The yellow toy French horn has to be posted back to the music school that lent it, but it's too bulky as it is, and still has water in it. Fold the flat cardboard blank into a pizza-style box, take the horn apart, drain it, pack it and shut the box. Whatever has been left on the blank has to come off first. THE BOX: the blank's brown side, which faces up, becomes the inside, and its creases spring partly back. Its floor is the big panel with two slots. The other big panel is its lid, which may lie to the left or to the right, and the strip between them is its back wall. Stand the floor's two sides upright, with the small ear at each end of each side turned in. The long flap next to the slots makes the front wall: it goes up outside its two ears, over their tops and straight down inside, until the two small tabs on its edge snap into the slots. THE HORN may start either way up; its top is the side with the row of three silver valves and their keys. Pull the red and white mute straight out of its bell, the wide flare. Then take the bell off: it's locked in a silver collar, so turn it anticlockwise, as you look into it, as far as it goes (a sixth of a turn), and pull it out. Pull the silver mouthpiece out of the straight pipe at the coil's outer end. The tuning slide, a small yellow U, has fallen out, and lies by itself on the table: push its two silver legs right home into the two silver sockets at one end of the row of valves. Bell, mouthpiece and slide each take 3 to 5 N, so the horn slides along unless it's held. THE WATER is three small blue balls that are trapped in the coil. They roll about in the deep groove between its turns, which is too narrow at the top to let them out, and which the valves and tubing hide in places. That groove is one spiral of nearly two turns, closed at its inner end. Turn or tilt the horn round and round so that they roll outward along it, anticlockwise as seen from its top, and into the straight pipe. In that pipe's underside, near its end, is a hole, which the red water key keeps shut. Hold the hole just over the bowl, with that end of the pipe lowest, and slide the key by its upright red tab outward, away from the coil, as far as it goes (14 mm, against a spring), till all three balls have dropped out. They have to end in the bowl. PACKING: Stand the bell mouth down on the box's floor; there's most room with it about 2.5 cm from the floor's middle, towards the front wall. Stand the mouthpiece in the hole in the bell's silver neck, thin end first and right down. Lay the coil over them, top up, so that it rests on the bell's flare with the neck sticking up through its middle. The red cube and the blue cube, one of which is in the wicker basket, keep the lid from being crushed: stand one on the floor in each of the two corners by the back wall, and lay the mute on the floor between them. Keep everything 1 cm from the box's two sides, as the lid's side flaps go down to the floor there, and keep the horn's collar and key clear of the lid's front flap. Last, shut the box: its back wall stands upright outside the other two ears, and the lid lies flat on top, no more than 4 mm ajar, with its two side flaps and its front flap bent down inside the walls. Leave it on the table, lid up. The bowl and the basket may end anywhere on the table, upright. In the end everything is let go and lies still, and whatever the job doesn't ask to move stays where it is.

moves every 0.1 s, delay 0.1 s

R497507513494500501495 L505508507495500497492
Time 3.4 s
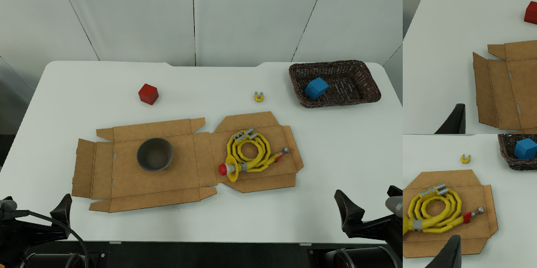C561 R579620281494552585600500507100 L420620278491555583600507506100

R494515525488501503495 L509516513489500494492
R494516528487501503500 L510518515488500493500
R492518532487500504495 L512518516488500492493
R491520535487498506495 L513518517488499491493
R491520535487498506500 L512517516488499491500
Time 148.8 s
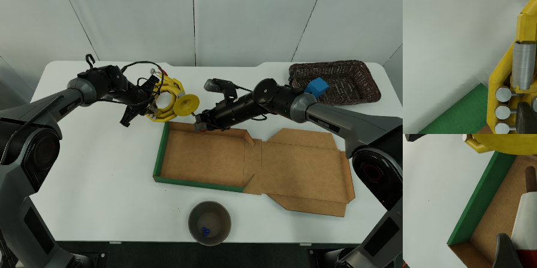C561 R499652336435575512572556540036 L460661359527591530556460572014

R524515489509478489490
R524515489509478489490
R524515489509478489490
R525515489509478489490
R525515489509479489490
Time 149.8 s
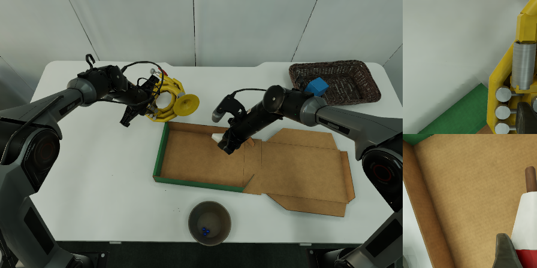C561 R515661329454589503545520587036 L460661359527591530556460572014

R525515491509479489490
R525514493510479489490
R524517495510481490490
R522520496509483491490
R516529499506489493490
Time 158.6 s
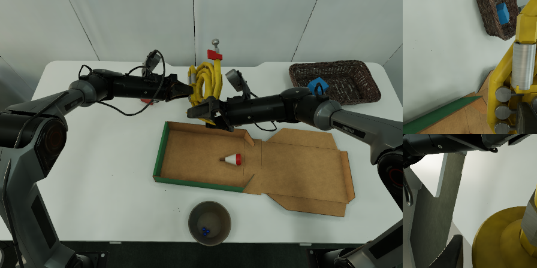C561 R497634332410541512543587525097 L492640359589541522546415475014

R500498501502500500476
R500499501501500500476
R500499500501500500487
R500499500500500500492
R500499500500500500492
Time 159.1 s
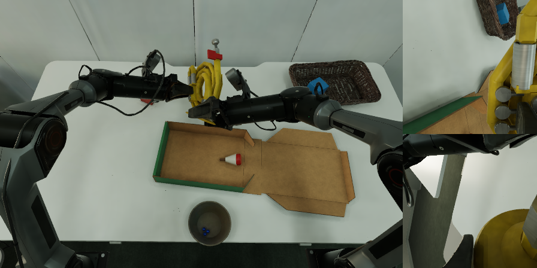C561 R497633333410541513543586526083 L492640359589541522546415475014

R500499500500500500491
R503506503498504495490 L499501502504497506490
R507513506496509489490 L498501505508494513490
R510519508494512485490 L497501507512492519490
R512520508494513483490 L498499507513490521490
R513519508494514483490 L499498506513490520490
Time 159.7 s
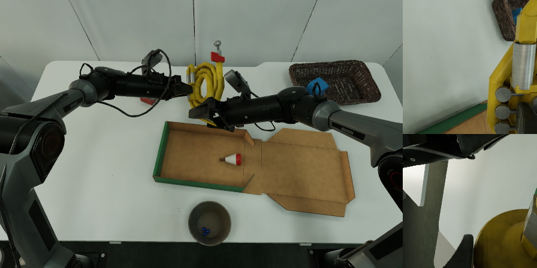C561 R498637334414549517552583520083 L491641361583548528555422471014

R513519508493514482490 L500497505514490520490
R513519509493514483490 L501496504514489520490
R513518509493514483490 L502495504515489520490
R509512506496509488490 L501495502511492514490
R504506503499505494490 L499496502507495508490
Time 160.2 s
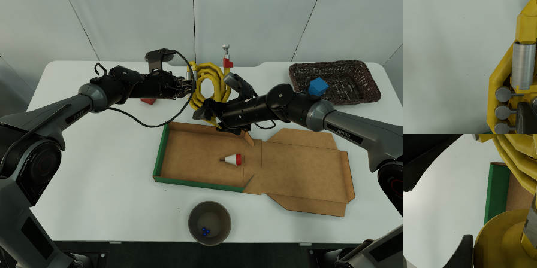C561 R503646338434571526573568499083 L492641363561563548579448467014

R500505498499501497490 L497495503504496503490
R497505495499499498490 L497492504503496500490
R496507491498498498490 L497489506504496500490
R495508488498497499490 L497486508504495499490
R494510485497496499490 L496484509505494498490
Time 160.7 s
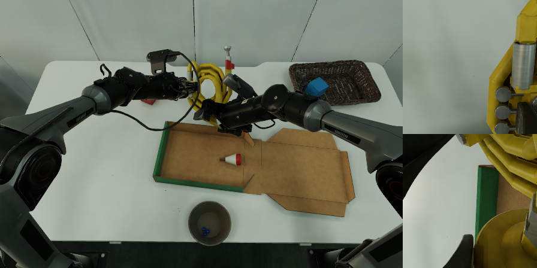C561 R504647338437573526575566496083 L492641363558564550581451468014

R493512482496495498490 L496481511505493497490
R493513480495495498490 L495479512505492497490
R494514480494495498490 L496478512505492497490
R496514481495497498490 L496479512505493497490
R497514481495497498490 L496480511506495498490
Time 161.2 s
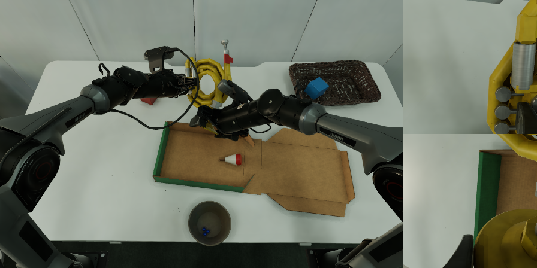C561 R501649333437574522576565498083 L491638365558562553581449472014

R498512485496498499490 L496483509506496499490
R498510487497499499490 L497485508506496499490
R497509488 L496486508505497500490
R497509489 L496487507505497501490
R498508491 L496487506505497501490
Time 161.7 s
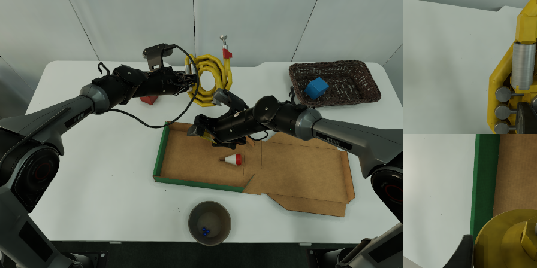C561 R499652328437576518577564497083 L492637366558561555581447474014

R498508493 L496488506505498501490
R498508493 L497490505505498501490
R499507494 L498493503503499501490
R501505496 L500497502
R502504498
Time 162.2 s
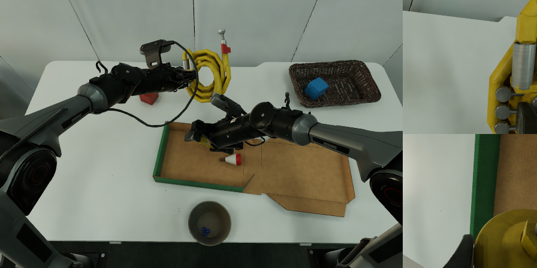C561 R497654325437576517577564497083 L490634367556559559582449473014

R502503499
R502503499
R502503499
R502503499
R501502499
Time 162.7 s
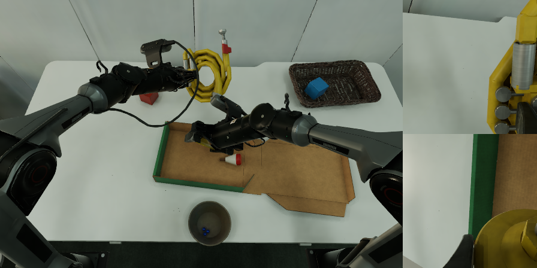C561 R498655325437576517577564497083 L491634367556559559582449473014

hold
hold
hold
R500503501505497496490
R500506502511494492490
R500508503516491489490
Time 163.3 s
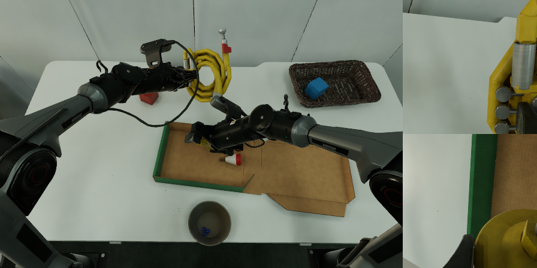C561 R497655325439577519578563499083 L491634367556559559582449473014

R500509504518490488490
R500510504519489488490
R500510505519489488490
R500511505519489489490
R500511505519488489490
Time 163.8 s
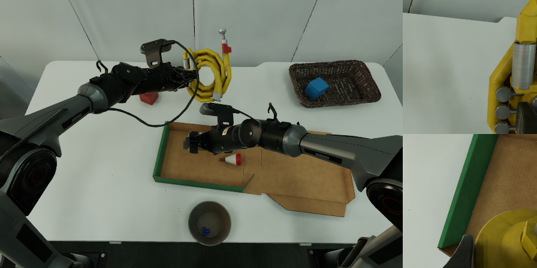C561 R497658326447579529584547525083 L491634367556559559582449473014

R500511505519487490490
R499510505519487491490
R499510506519486492490
R498510506519485492490
R497511506519483493490
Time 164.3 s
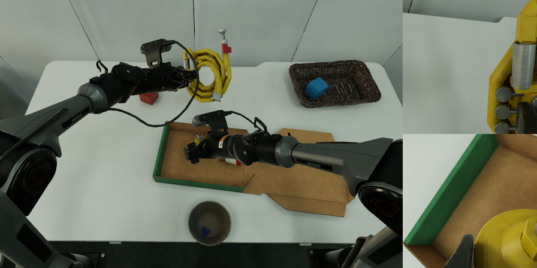C561 R497662327450577540583528549083 L491634367556559559582449473014

R497511505519482494490
R496511505518481496490
R495511504516480498490
R496511505515480500490
R497512506514480501490
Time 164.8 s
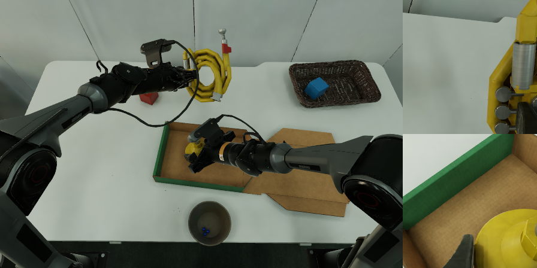C561 R495667328445570545568508573083 L491634367556559559582449473014

R496513505511479503490
R496513504509478505490
R496513503507477507490
R495512503506477508490
R494512503504478509490
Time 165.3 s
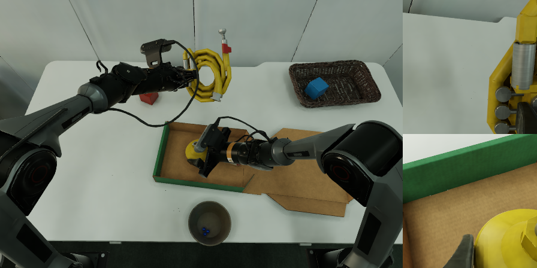C561 R495673330431563537547499589083 L491634367556559559582449473014

R494511504503479510490
R496513503501485508490
R498513502501491505490
R499512502500496502490
R498510503
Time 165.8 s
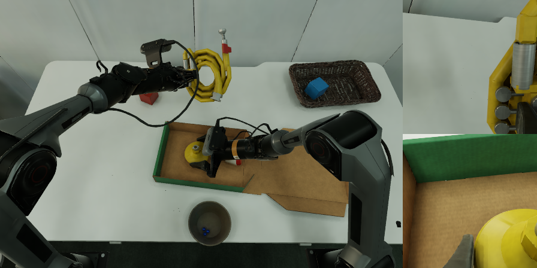C561 R493680330419555520524501597083 L491634367556559559582449473014

R499508503
R499505503
R499505503
R499505504
R499506505
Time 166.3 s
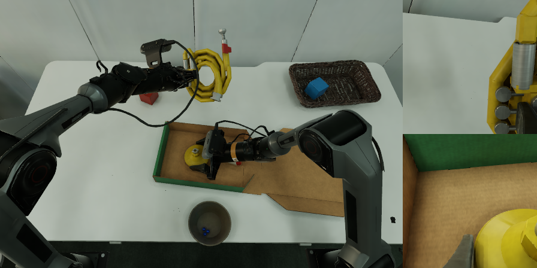C561 R493684329418555518522501598083 L491634367556559559582449473014

R500504505
R500501506
R500498506
R500497506
R500497506
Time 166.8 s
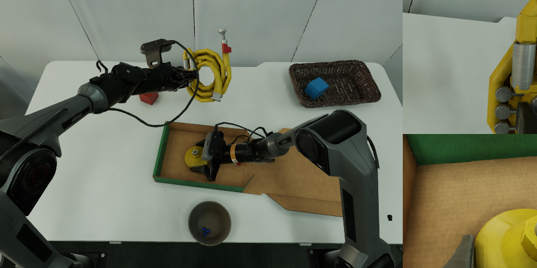C561 R493686329418555517521501598083 L491634367556559559582449473014

R500497505
R500498505
R500499503
hold
hold
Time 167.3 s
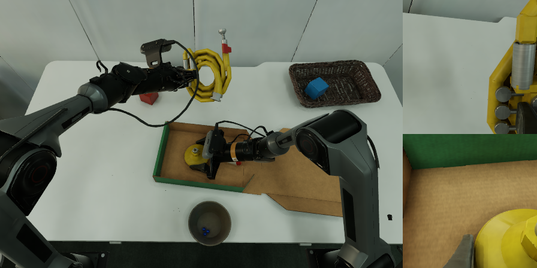C561 R493685330418554518522500598083 L491634367556559559582449473014

hold
hold
R500500500500500501518 L497501501501503502490
R500500500500500501517 L495502502503506505490
R500500500501500500512 L493503503504508507490
L492505502504510508490
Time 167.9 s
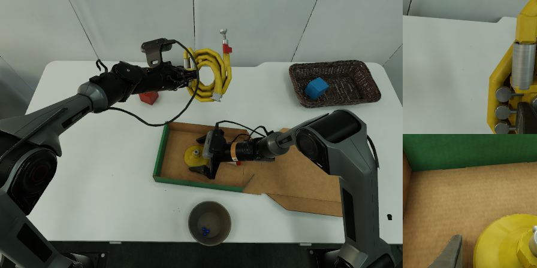C561 R492685331417553519522500598098 L491633368556559558582451470014

L491506502504511508490
R500502498 L491506502504511507490
R505487497 L492506501504511507490
R509473496 L492506500504510507490
R509472496 L494504499502508505490
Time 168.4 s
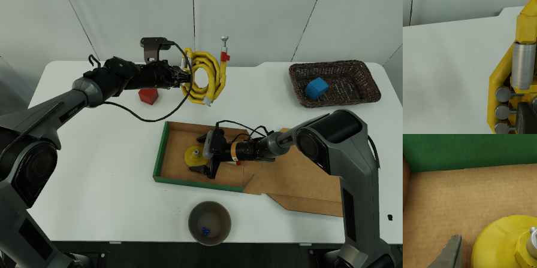C561 R493684331417553519522499597098 L488635369558560555582461458014

R511468496499501499500 L494505499502508505490
R513466495498502498500 L493505500502509505490
R511474496498501498500 L494505499502507504490
R508479497496508498500 L493505499502508505490
R506485498493515497500 L492506499503509505490
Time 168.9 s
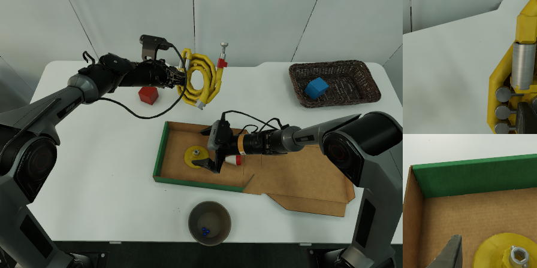C561 R496670330417552520524501597098 L485636370559562552579469447014

R506484499490521497493 L491506499503510506490
R503482500489523498493 L490507499503511507490
R503482500488523499492 L490506499503511506490
R504482500488524500500 L489507498503511506490
R505483499488524502494 L489507498503511506490
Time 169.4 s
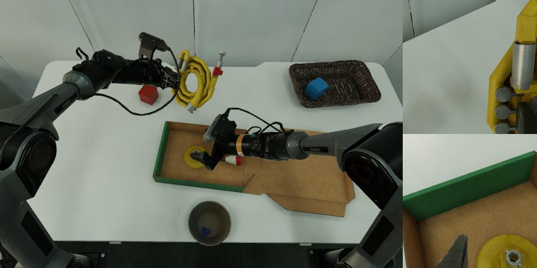C561 R497663331426557535549511587090 L481637371560564548574479436014

R505483499487523503500 L489507497503512506490
R505484499486522504494 L489507497503512506490
R504484498486522504495 L489507496503512506490
R504483499486522505493 L489507496502512505490
R503481500486521506495 L489507496502511505490
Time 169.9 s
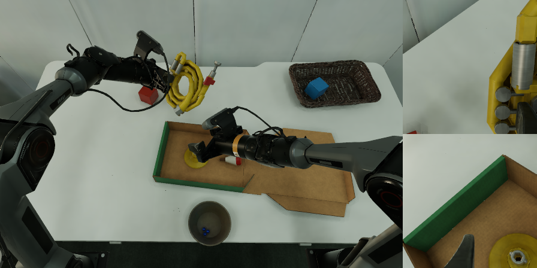C561 R499657331436562546572527564081 L476638371560567544565490425014

R502480501486521507494 L488507495502511505490
R501481500486521508500 L488508494502512505490
R501481499485520508494 L487508494502512505490
R502482499485519509495 L487508494502512505490
R502482498485518509493 L487507494502512504490
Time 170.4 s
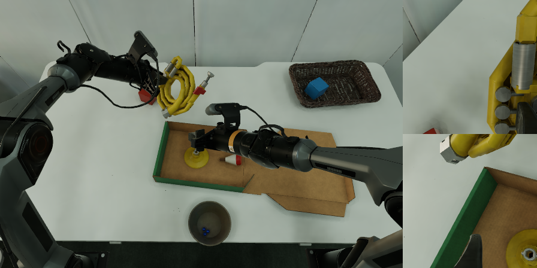C561 R499651331444566551583544534071 L471640371561569539555499416014

R501482498485518510495 L487507493502512504490
R501482498484517510494 L488507492502512504490
R501482498484517510500 L488508492502512504490
R501482497483516510494 L490508491501512504490
R501483496483516510495 L491508490501512503490
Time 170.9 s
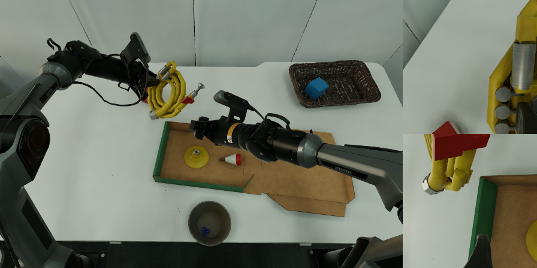C561 R500646331448569550581558505063 L466641371561571535543507410014

R501483496483515511494 L493507489500511503490
R501483497483516511495 L494507489500511502490
R502483498483515511494 L497507488500510502490
R502483498482515511495 L498507488500510501490
R503483498482514511494 L500507487500509501490
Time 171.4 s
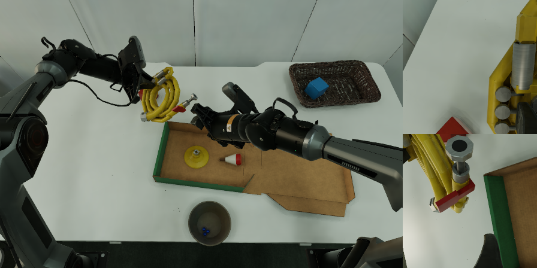C561 R500641331448573545571566474053 L463642369561573530530514406014

R502483497482514512495 L502508486499509501490
R502483497481514512494 L504508485499508501490
R502483497481513512495 L506509483498508501490
R502483496481513512494 L507509482497508501490
R502484496481512512500 L508508481497508501490
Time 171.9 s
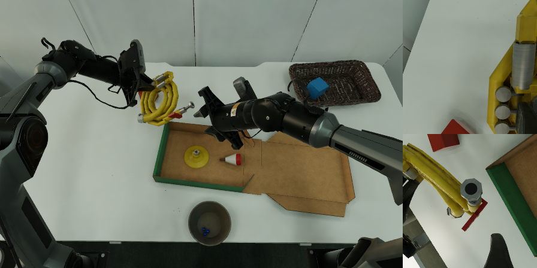C561 R500636331445575537550565443043 L463644367561574528520519404014

R501488496486508508500 L509506482497506500490
R501491496492504505500 L509505482497506499490
R501494496497501502500 L509504482498506499490
R501496497 L508502484498506499490
R501497497 L509502484498506499490
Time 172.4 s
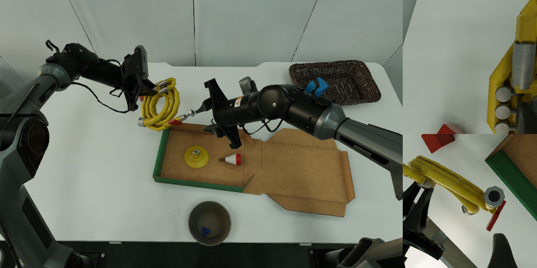C561 R500633330442575532539560430041 L465646364561575524514520403014

R502496497 L510502483498506500490
R501497497 L509502483498505500490
R501497498 L507501485498504499490
L505501488498503499490
L503501490498502499490
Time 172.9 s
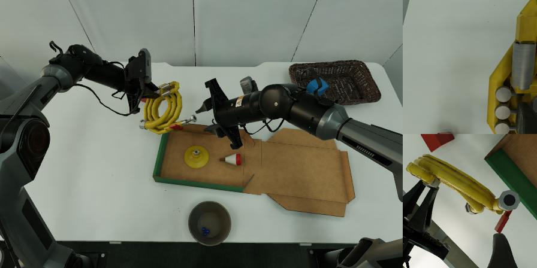C561 R500632330441575531539560430041 L467646362562576522509521403014

L503501490497502499490
L503501490497502498490
L503501492498502499490
L503500493
L503499496
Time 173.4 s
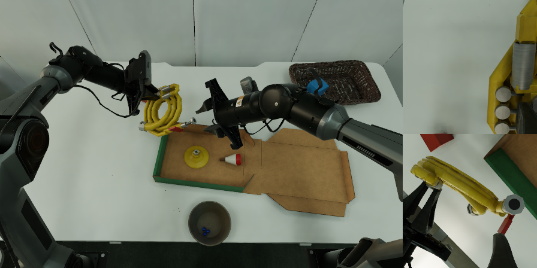C561 R500632329441575531539560430041 L467646360562576520508520402014

L502499498
hold
hold
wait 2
R493511506499497500500
R487521512499493500500
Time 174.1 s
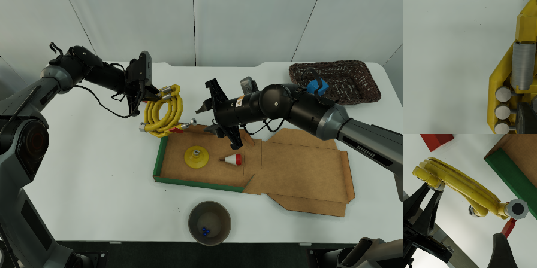C561 R500632330441575531539560430041 L467646359562576519507519402014

R483529514498491500500
R483533513497491500500
R488525508498494500500
R492517504499497500500
R494512502
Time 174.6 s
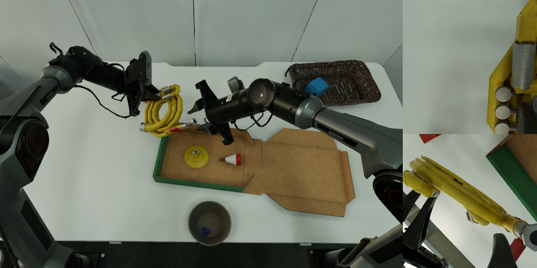C561 R495640334438574524544559432041 L467646359562576520508519402014

R495510503
R496509503
R497507503
R498506503
R498506503
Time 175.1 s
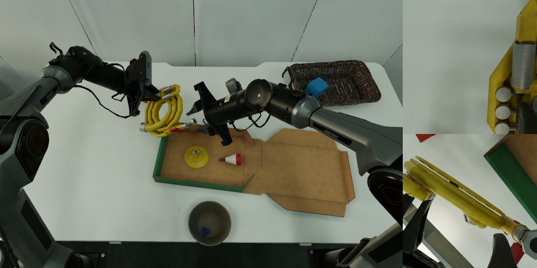C561 R494641334438575523544558432041 L467646359562576520508519402014

R498506502500500499467
R498505502500500499467
R499503501500500499481
R499501500501500500490
R499501500501500500490
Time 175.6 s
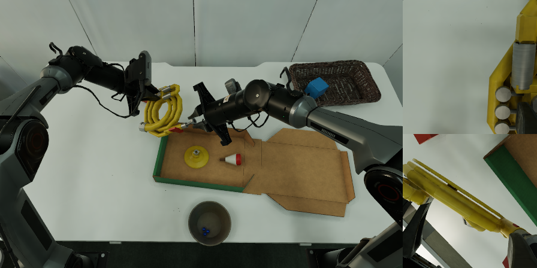C561 R494642335438575523544558432019 L467646360562576520508519402014

R500501500501500500490
hold
hold
hold
L501500498
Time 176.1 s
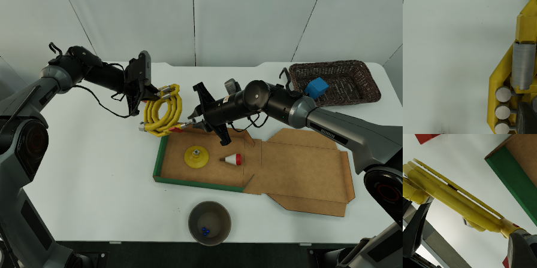C561 R494642335438575524544559432019 L467646360562576520508520402014

R502499501 L499502498
R503497502 L497504499500501501490
R505495503501501500490 L495506499500501502490
R506493504 L493508499500502503490
R507491505 L491510499501502504490
R508490506502502501490 L489511499501503505490
R510488507 L488513499501503505490
R511486508502502501490 L486514499501503506490
R519481509503502501490 L486514499501503506490
R527476509503502501490 L486514499502503506490
R528477508504499498490 L486514499502504506490
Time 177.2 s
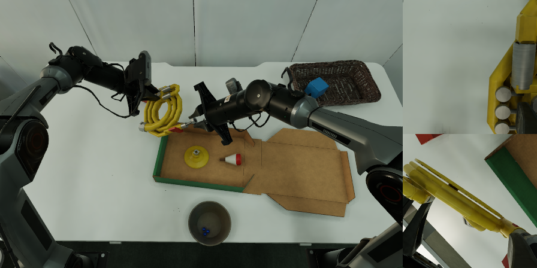C561 R495641336438574525544560433019 L467646360562576520507520402014

R523484504504496495490 L488512500501503505490
R512498496505490489490 L483508496497494506490
R504505493507486486490 L478507491493487508490
R500509493508484484490 L474505486491482509490
R498513492508482482490 L473500486491480509490
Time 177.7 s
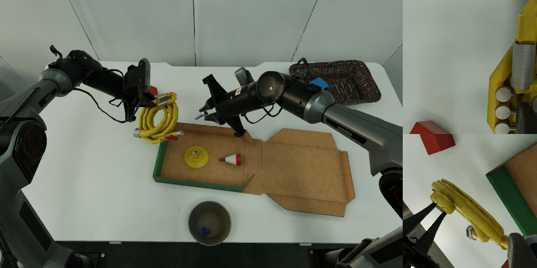C561 R501638338443577528554561442019 L463650355556581517508515401014

R498517492507482481490 L474498487492479509490
R499518492507483481490 L474499487492478510490
R499518493507483481490 L473499487492478510490
R499517493507483482490 L474499487492479510490
R500517494508483481490 L475499486493480510490
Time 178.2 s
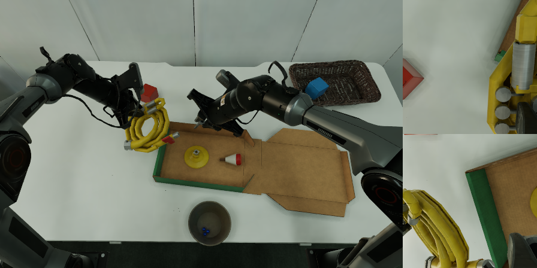C561 R499644336454585526576553462019 L455650348543589516530503405014

R500516494508484481490 L476499485492480510490
R501516495508484481490 L476499485492480510490
R501516496508485481490 L476499484492481509490
R502516496508485481490 L482499489495487507490
R502515496508485481490 L488499495498493504490
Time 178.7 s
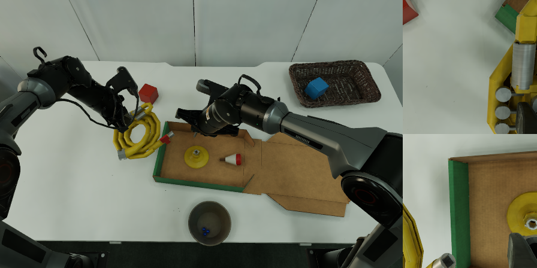C561 R497651334469591528593535490019 L447649340526596513556495418014

R502515497508485481490 L493499501501498503490
R502514498508485481490 L495499503
R502515498509485481490 L496499503
R502514498509485481490 L496499503
R504509499506490486490 L496499503
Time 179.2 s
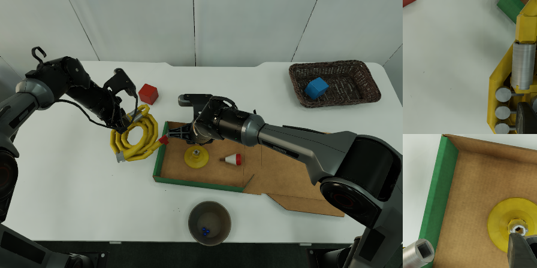C561 R495657332481593533598516512019 L445649339524596512560495420014

R506508501504495490490 L497500502
R507506503502499494490 L498500502
R507507503501500495490 L499500502
R506508502501500496490 L500499502
R505509502501500496490
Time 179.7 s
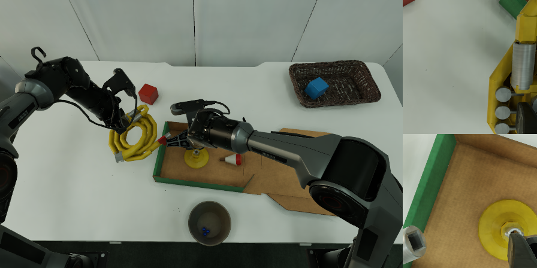C561 R494661331488592536597504523019 L445649339523597512559496420014

R505509501501500497490
R504507501
R505504501
R505502502
R505501502
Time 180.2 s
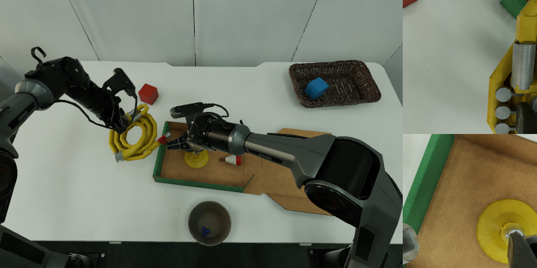C561 R494664331489592537597502525019 L445649339523597513559497420014

R505501502
R505500502
R505500501
R504501500
R504501500
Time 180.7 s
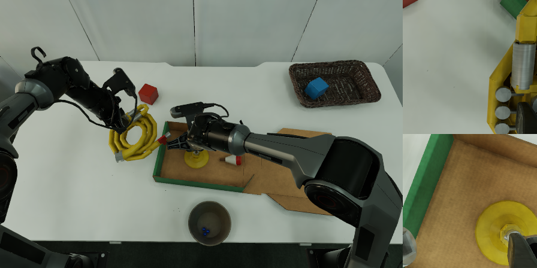C561 R495664332489592538597501524019 L445649339523597513559497420014

R503501500
R503500500
R502500500
hold
hold
hold
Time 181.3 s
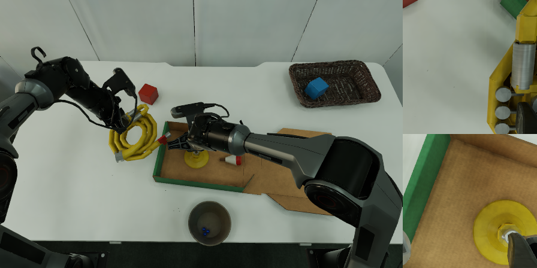C561 R495664332490592537597501524019 L445649339523597513559497420014

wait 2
R500502500 L492500500
R499504499500500501490 L485501500
R500505499 L484501500
R499506499500500502490 L483501499
R498505500 L486501498
R496504501501499503490 L489501497
